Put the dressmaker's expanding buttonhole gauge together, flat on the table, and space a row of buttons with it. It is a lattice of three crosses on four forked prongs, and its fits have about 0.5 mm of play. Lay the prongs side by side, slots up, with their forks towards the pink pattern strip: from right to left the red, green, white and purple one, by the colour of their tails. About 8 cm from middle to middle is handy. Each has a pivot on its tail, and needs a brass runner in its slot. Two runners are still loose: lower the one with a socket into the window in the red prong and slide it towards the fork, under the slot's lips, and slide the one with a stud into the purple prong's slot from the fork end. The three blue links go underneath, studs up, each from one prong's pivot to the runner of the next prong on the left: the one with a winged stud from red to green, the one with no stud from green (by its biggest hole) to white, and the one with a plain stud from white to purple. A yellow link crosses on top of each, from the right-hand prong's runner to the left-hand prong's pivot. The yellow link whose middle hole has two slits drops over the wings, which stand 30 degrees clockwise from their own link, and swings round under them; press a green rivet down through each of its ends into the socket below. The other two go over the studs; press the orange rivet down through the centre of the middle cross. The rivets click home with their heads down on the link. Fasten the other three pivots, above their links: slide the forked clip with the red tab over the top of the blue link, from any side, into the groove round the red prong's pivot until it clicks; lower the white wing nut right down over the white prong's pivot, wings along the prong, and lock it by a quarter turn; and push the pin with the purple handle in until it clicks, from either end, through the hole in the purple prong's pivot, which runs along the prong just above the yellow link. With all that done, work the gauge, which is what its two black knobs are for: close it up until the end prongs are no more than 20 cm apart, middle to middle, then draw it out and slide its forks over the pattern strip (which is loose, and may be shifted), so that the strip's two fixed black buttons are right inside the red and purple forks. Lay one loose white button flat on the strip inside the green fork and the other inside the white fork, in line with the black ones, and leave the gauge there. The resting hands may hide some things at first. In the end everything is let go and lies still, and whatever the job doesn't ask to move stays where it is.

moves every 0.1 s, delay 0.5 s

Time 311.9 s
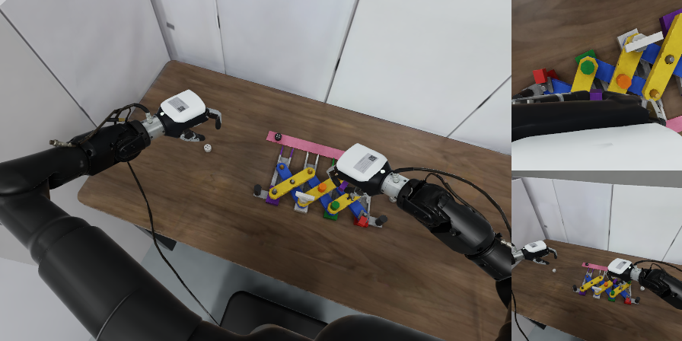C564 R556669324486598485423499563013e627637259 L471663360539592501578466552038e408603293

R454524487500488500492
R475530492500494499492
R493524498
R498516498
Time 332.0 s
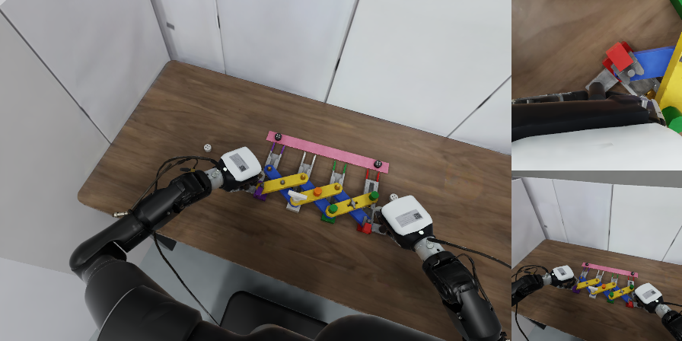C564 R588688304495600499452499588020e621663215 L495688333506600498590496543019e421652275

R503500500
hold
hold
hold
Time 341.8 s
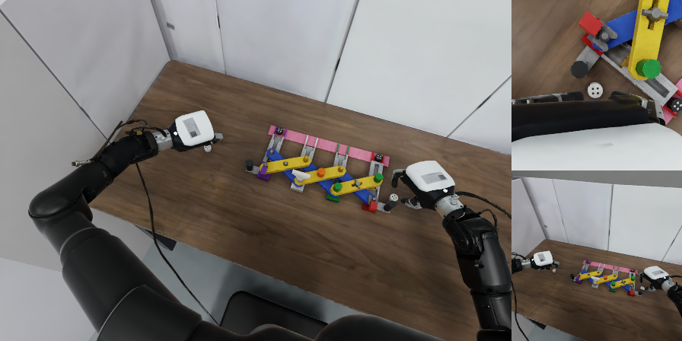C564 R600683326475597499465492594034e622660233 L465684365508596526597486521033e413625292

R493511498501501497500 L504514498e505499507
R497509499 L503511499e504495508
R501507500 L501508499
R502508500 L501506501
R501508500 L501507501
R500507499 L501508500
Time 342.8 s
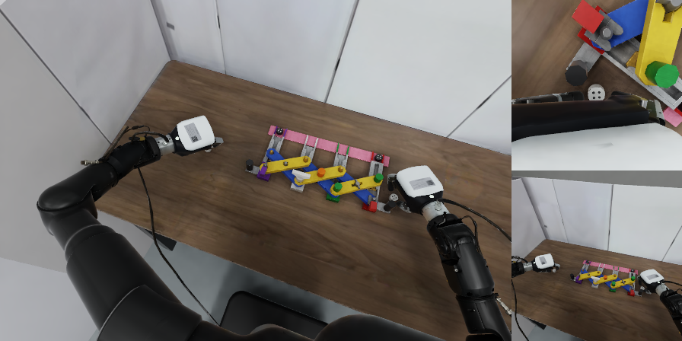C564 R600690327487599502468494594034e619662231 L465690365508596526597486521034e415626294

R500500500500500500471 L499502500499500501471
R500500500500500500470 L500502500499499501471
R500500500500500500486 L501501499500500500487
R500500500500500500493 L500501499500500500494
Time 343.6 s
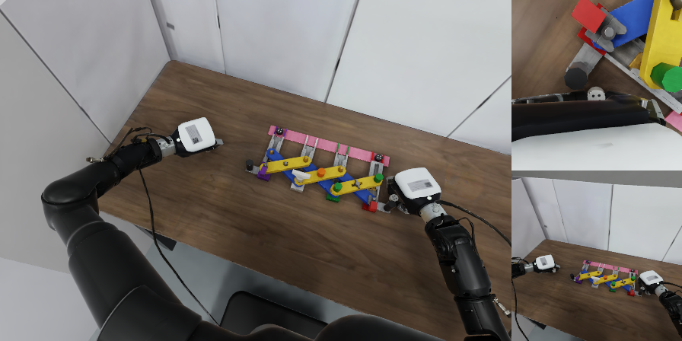C564 R600692326486599502468494595020e618663231 L465693365508596526597486522019e417625296

hold
hold
R500483500
R500466501
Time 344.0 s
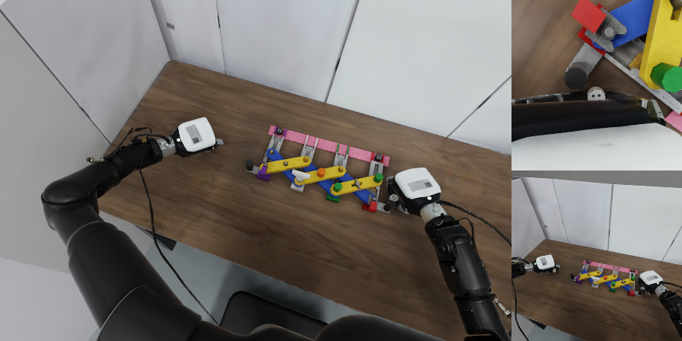C564 R600692326486599502468494595020e618663231 L465692365508596526597486522019e417625296

R493450509501498500490
R488438521503497500490
R475448535503492500490
R467461545502489500490
R460478550501487500490
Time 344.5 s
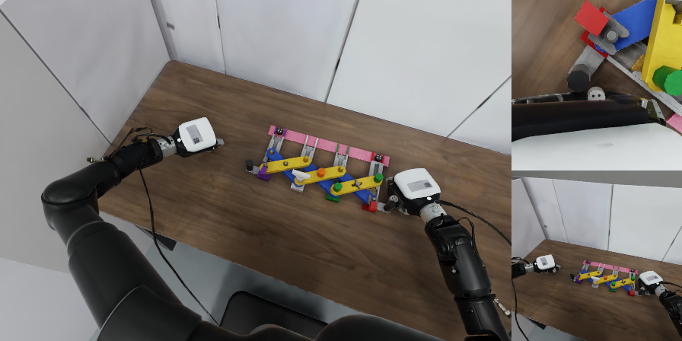C564 R599692326487599500468495594020e618663231 L465692365508596526597486521019e417625296

R457488552500487500490
R457498552500487500490
R457504552500487500490
R463521545500489500490
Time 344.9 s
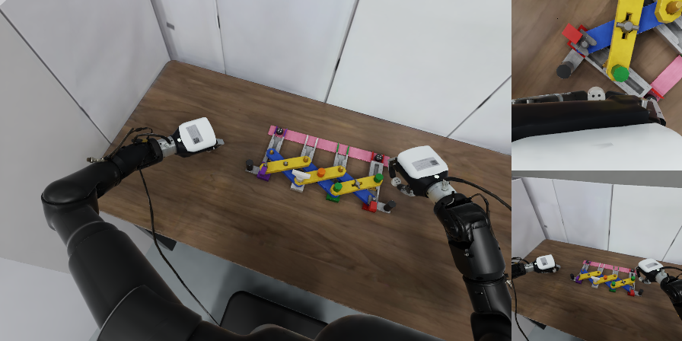C564 R595675331486599500463495593020e621657241 L465692365508596526597486521019e417625296

R469534539500491499490e470474536
R483538523499495499490e480482523
R497537509498498497490
R503523503498501499490
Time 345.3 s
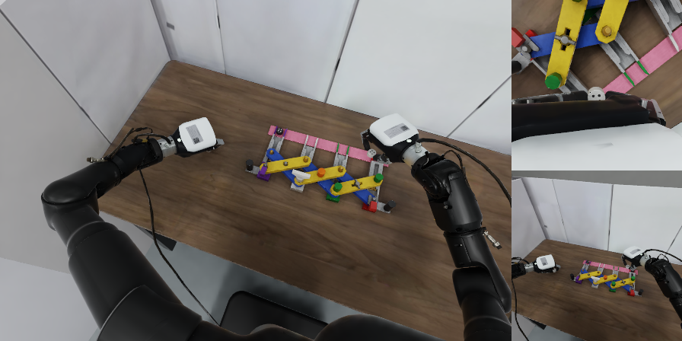C564 R578671353486599498445494584020e612648263 L465692365508596526597486521019e417625296

R504513502
R501505502
R499502502e504493503
Re505493503
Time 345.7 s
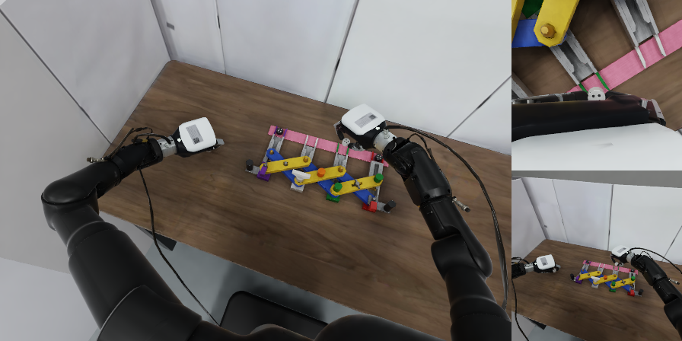C564 R568683366486599498436493577020e602642275 L465692365508596526597486521019e417625296

R504499502
R506498502
R504497502
R503497502
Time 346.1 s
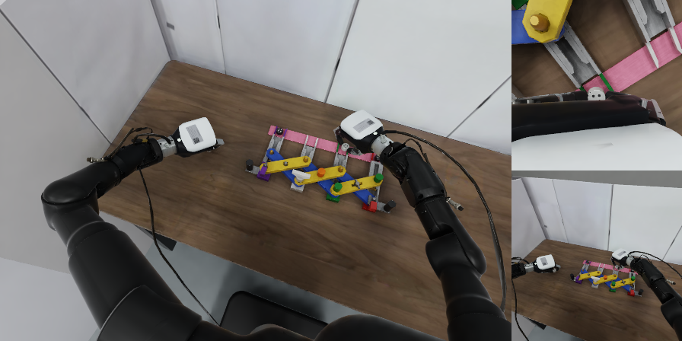C564 R568688366486599496437494577020e600642276 L465692365508596526597486521019e417625296

R503498502
R502498502
R501499501
hold
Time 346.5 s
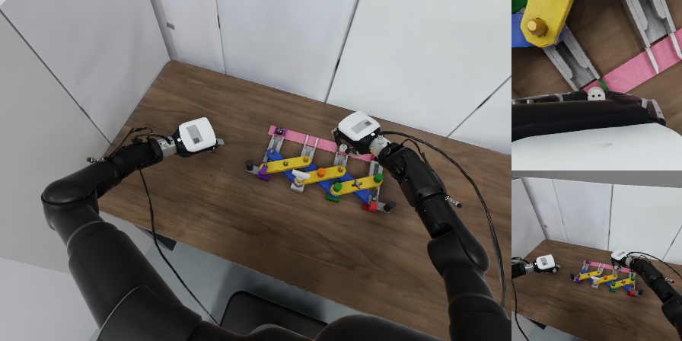C564 R568689366487599496436495577020e601640276 L465692365508596526597486521019e417625296

hold
hold
hold
R499502500501499500490
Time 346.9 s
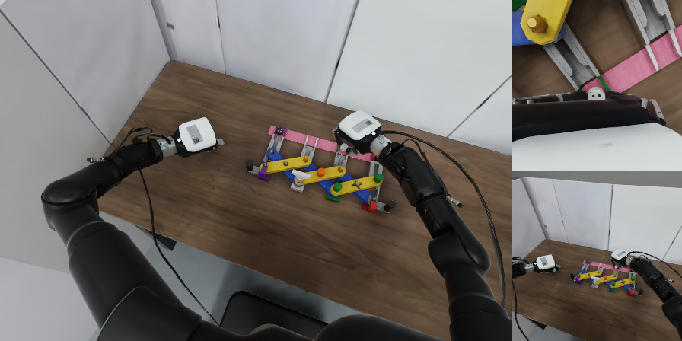C564 R568689366487599496436495577020e601640276 L465692365508596526597486521019e417625296

R497504500
R498506500
R500507500
R499507499e500495503
R497507498e500495503
R500506498499498498490
R501504499
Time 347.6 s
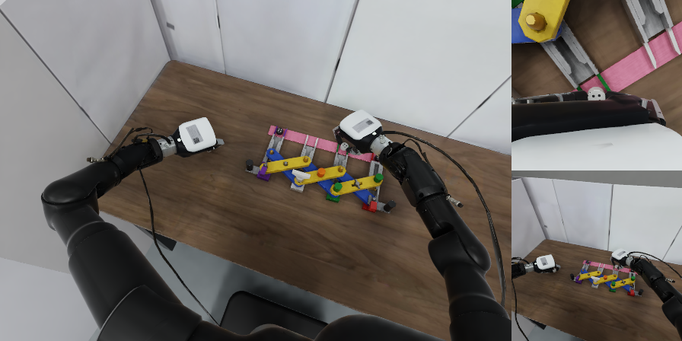C564 R569689367486599497437493577020e601640277 L465692365508596526597486521019e417625296

R501503499
R501503499
R501503499
R501503499
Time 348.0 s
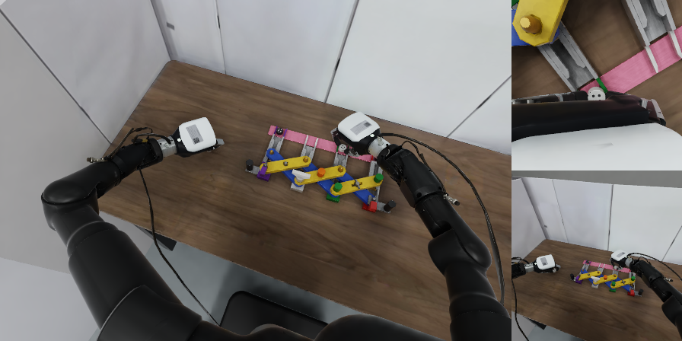C564 R568691366486599497436493577020e601639277 L465692365508596526597486521019e417625296

R500502499
hold
hold
R500500500500500500529
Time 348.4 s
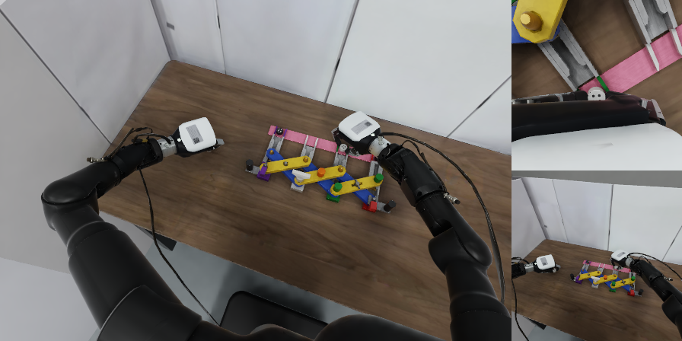C564 R568691367486599497436493577020e601638278 L465692365508596526597486521019e417625296

R500500500500500500529
R500500500500500500517
R501502499500500499506
R501502499
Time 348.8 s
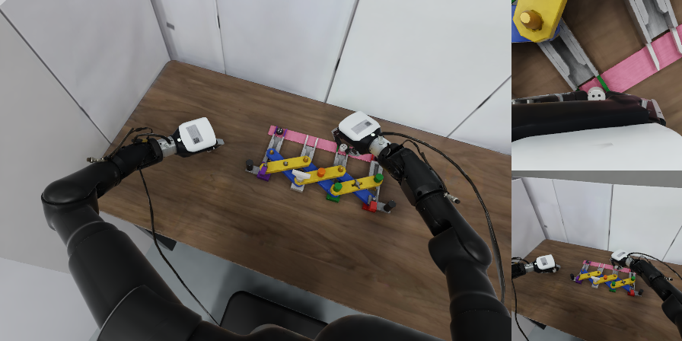C564 R568691367486599497436494577020e601638278 L465692365508596526597486521019e417625296

R500502498
R499502498
R499502498
R500502499
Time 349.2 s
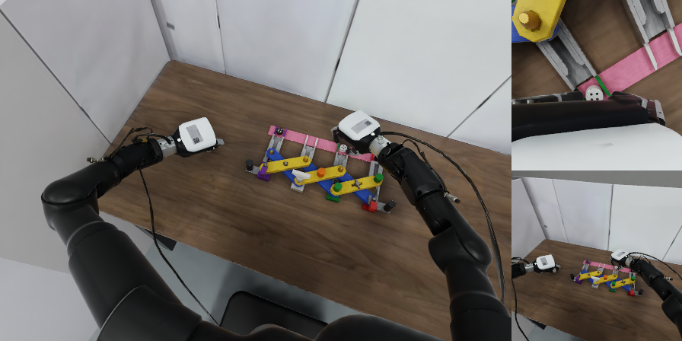C564 R568690367486599497436493576035e601638278 L465692365508596526597486521019e417625296

hold
hold
hold
hold
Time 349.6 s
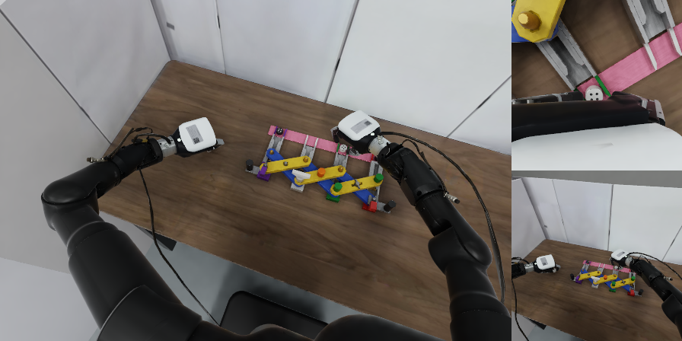C564 R568690367487599498436493576035e601638278 L465692365508596526597486521019e417624296

R501497500 L501486500
R501492500 L502471499499501501490
R501476499500501501500 L525466504500504500490
R502460499 L547468510502506500490
R517453487503503504505 L567478511502508498490
R533454474505505505505e557495469 L575486509501509498490e530501530
R547465464505508506505e562499456 L574492510501509498490e536503532
R553477458505508504505 L573495510501510499490
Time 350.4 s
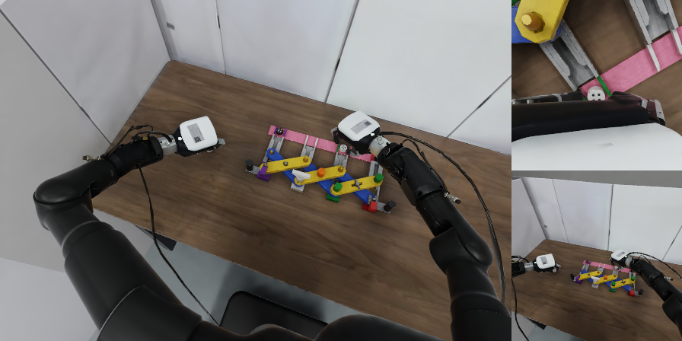C564 R568690366488599496436496576035e603638277 L467688364507597525597488521019e416622297

R548481456505508505505 L573496511501509499490
R546480457505507506505 L572496510500508499490
R547479458505508505500 L574497509500509499490
R549479459505508505500 L575499508501509499490
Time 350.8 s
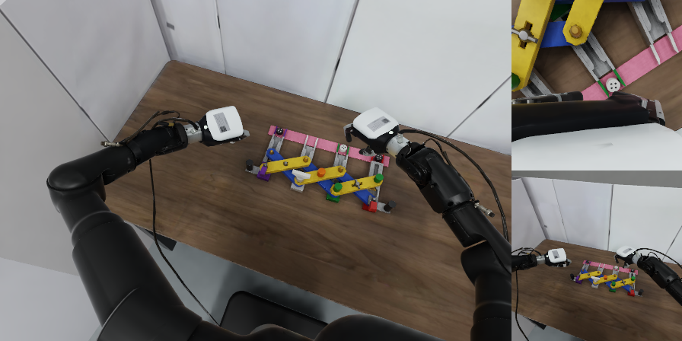C564 R576676358484599498440492579036e616637268 L488682367509597525598488513019e422620304

R548479459506508505500 L575501508501509499490
R549481459506509504500 L574503506500509499490e572500520
R549482458506509504500 L558509505500508500490e564500513
R548483458506508504500 L541514503501506501490
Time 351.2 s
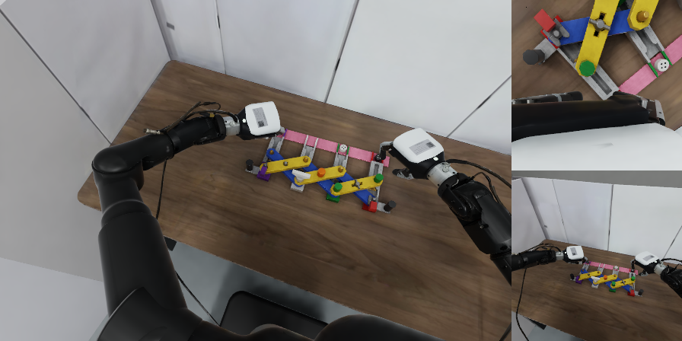C564 R594672340479598503449486585037e634638248 L513681370512596524599486503019e439623313

R549484458505508504500 L521512501
R549485458505508503500 L508509500
R542490466505507502500e505483455 L502507500
R534494473504506502500e501488466 L500507500
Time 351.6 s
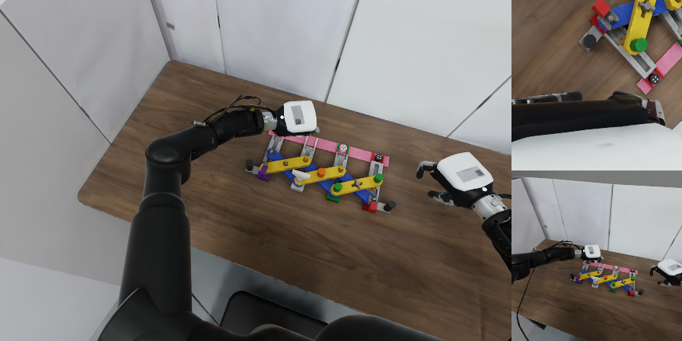C564 R612667323474596511459479589037e644634226 L538683372515596523599486494019e460626319

R518495487502504502500 L500505498
R509495496 L501504497e503497502
R502492503 L500503498e502496502
R500490505503500500500 L499502499
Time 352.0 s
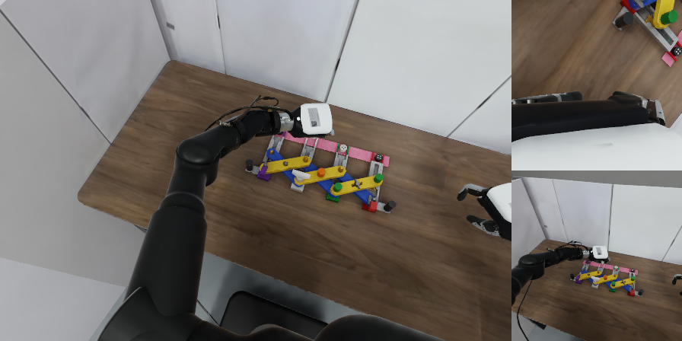C564 R629663307472594519470472591037e648626205 L546685373516596524598486490019e473627320

R500490506503500500500 L501497501
R500490506503500500500 L502497502
R500492504
R499494503
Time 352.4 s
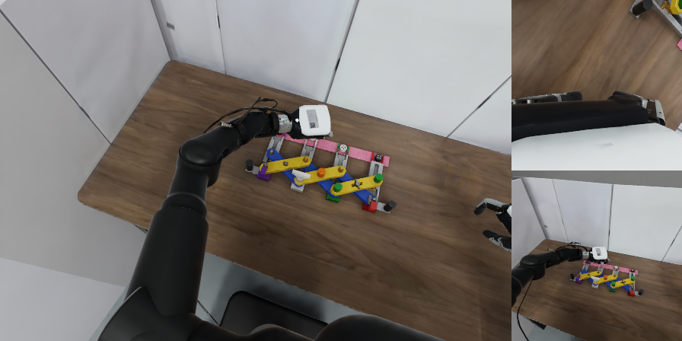C564 R635664300471594520474472592037e648624197 L545688372516596522599486490019e474627320

R499496502
R499498501
hold
hold
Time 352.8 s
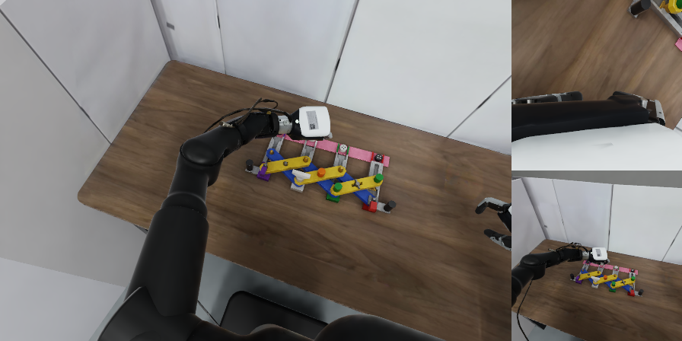C564 R636663300471593521474471592037e648624198 L545688372515596523599487489019e474627320

hold
hold
L499503499
L498506498
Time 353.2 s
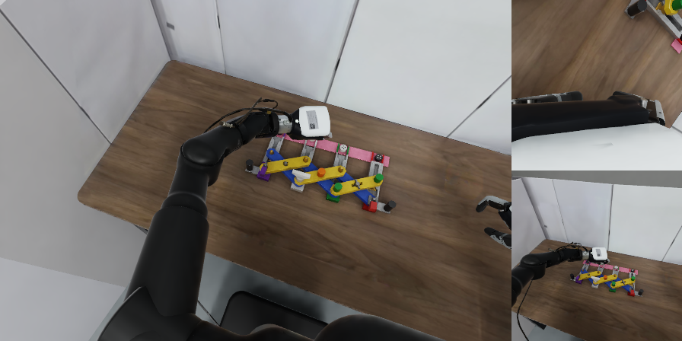C564 R635662301471593522474470592037e648624198 L545688373515596523599487489019e474627320

L498509497
L498507498
L498507498
L499506499
L499507500e506499500
L499508499e507499500
L498507499
L499503500
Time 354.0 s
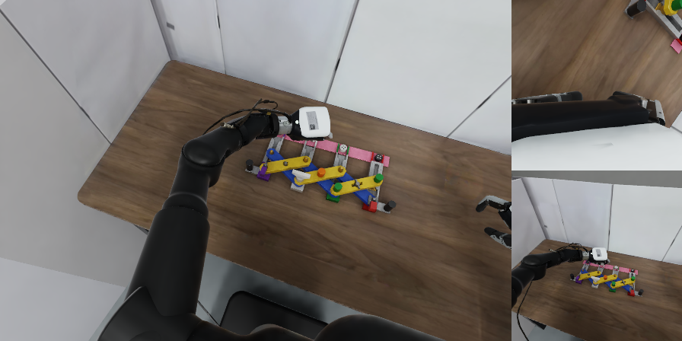C564 R635662301471593522474470592037e648624198 L546689372516596523598486489019e475628320

hold
L499502500
hold
L499502500
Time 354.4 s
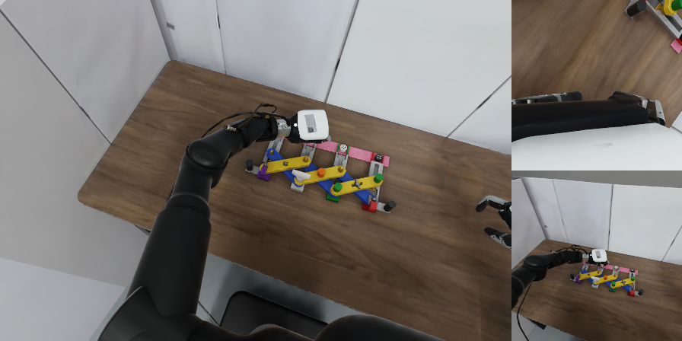C564 R635662301471593522474470592037e648624198 L545691372516596522598486489019e476628319

hold
L500500501
L500499502
L500499502
hold
L500500501500500500531
L500500500500500500531
L499500500499500501518
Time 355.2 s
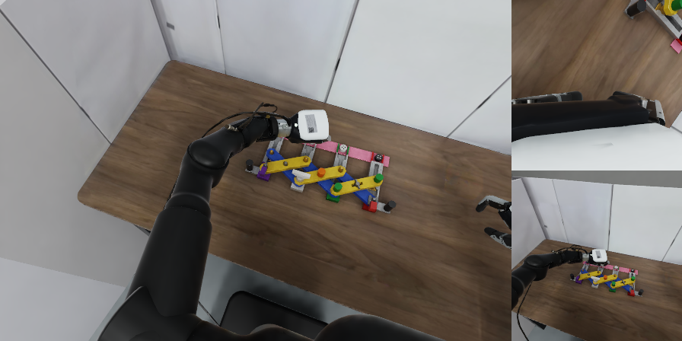C564 R635662301471593522474470592037e648624198 L545691372516596523598486489018e477628319

L498501500499500501506
hold
hold
hold
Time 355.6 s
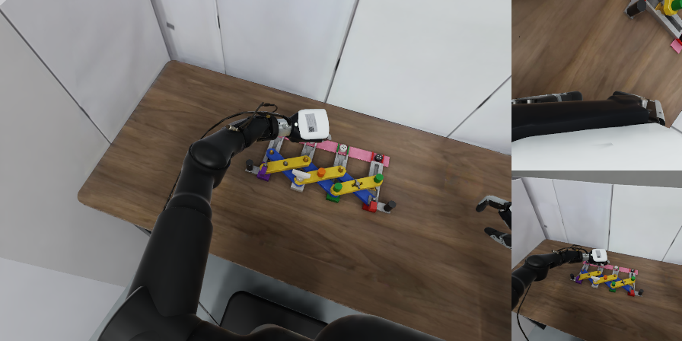C564 R635662301471593522474470592037e648624198 L546691373516596523598486490027e478628319

hold
hold
hold
hold
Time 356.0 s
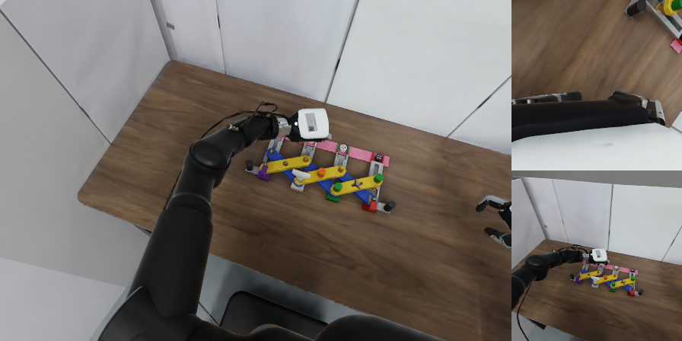C564 R635662301471593522474470592037e648624198 L545691373516596523599486490036e477628319

L500496500
L499492500
L490483499499498500500
L481475498498496499500
L456475495494491496505
L437480492491486495505
L424480491491483495505
L421481488490484495500
L424477487491484494500e431475475
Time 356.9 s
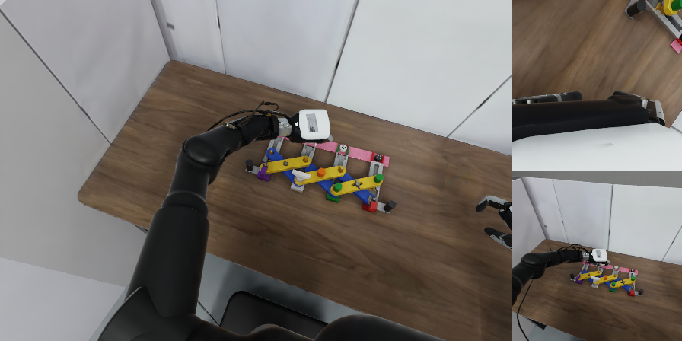C564 R635662301471593522474470592037e648624198 L544689370515597520599487490036e472625320

L425475489492484494500
L426475488492485493500
L426475487492484492500
L426475488493484492500
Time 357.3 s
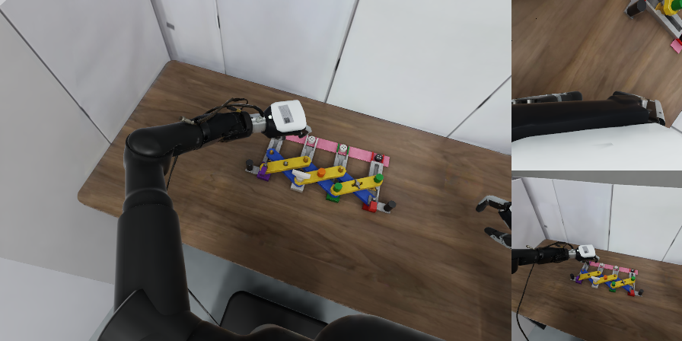C564 R635662301471593522474470592037e648624198 L525679368519597511598480508037e448618319

L427476486493485492500
L437486489495487494500
L448496492496489496500
L471502494498494498500
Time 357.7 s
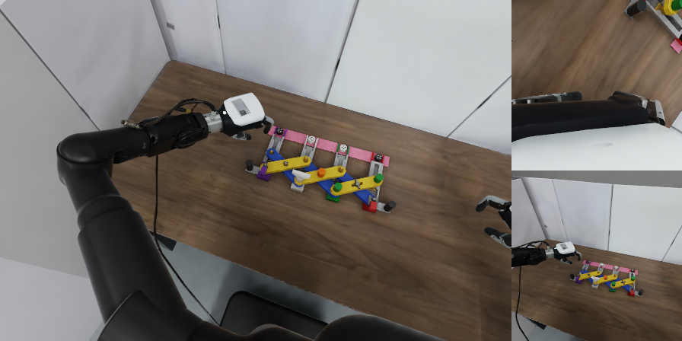C564 R635662301471593522474470592037e648624198 L502671365526596504592474528037e428610311

L488502497
L497500499
hold
hold
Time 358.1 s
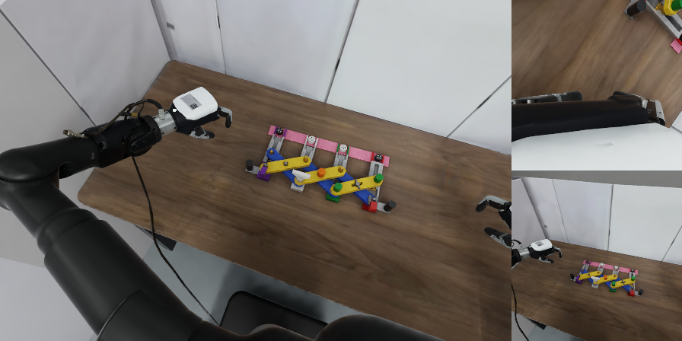C564 R635662301471593522474470592038e648624198 L475662361537593501581467549037e411601298

hold
hold
hold
hold
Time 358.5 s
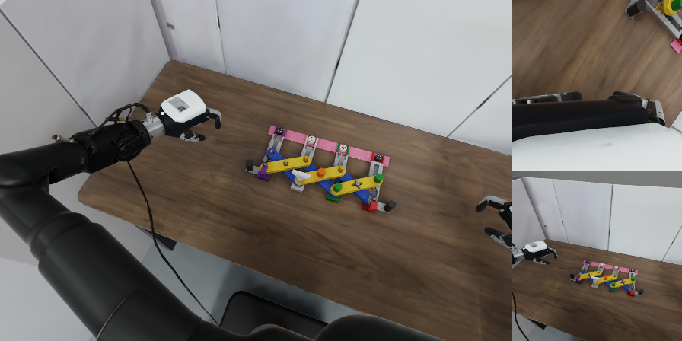C564 R635662301471593522474470592038e648624198 L470663360538592501579467552037e409600295

hold
hold
hold
hold
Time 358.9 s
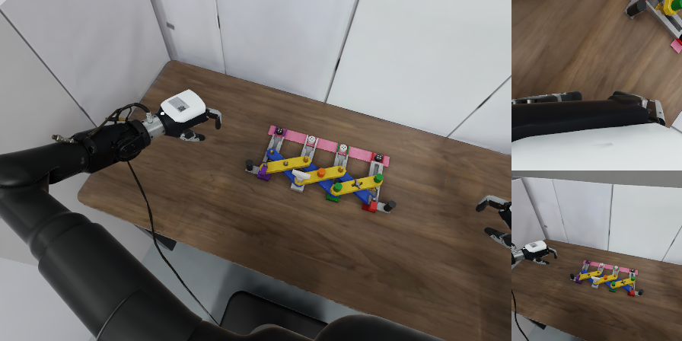C564 R635662301471593522474470592038e648624198 L470663360538592501579467552037e409600295

hold
hold
